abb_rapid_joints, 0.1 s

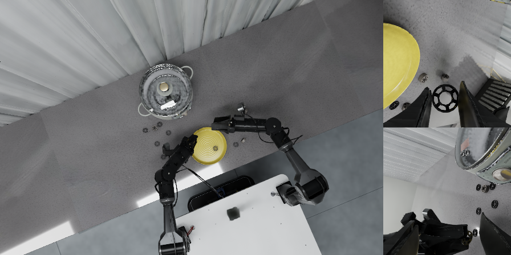R joints 4 104 -84 87 54 -30, 452 -62 213, 44 87 -21, 25 -34 -91, 54. L joints -16 103 -86 -55 47 -42, 426 44 143, 38 -71 -59, 61 -29 74, 23. Camera 416 59 1185, 6 -3 -100, -39 -92 0
T_ROB_R: MoveAbsJ [3.5,104.0,-83.7,86.8,54.5,-29.7], vmax, fine, tool0;
T_ROB_R: g_MoveTo 53.6;
T_ROB_L: MoveAbsJ [-16.4,103.5,-85.8,-55.5,47.0,-41.6], vmax, fine, tool0;
T_ROB_L: g_MoveTo 23.4;

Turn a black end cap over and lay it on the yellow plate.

T_ROB_R: MoveAbsJ [2.9,103.4,-84.4,91.5,59.3,-31.1], vmax, fine, tool0;
T_ROB_R: g_MoveTo 54.2;
T_ROB_L: MoveAbsJ [-14.4,106.7,-91.0,-74.4,56.2,-53.5], vmax, fine, tool0;
T_ROB_L: g_MoveTo 0.3;
